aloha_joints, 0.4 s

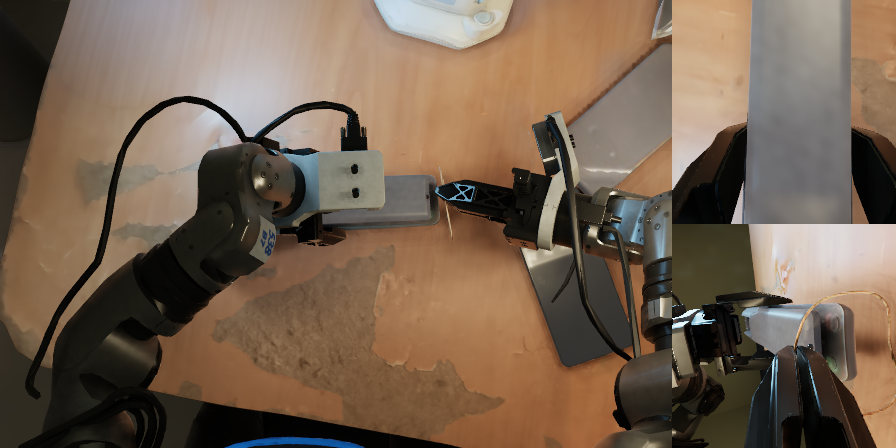R joints -44 -48 30 46 94 70 41, 280 -121 72, 27 90 -35, -13 -32 -94, 2. L joints -54 22 -42 2 18 55 -71, 275 -19 42, 0 -49 -87, -100 -3 1, 52. Camera 150 0 861, 13 -2 -99, -1 -100 2
[-0.939, 0.379, -0.727, 0.034, 0.319, 0.965, -1.231, 0.63, -0.775, -0.844, 0.516, 0.798, 1.638, 1.228, 0.712, 0.02]

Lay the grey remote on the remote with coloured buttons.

[-0.939, 0.379, -0.726, 0.034, 0.319, 0.965, -1.231, 0.46, -0.705, -0.794, 0.427, 0.659, 1.818, 1.205, 0.432, 0.00]
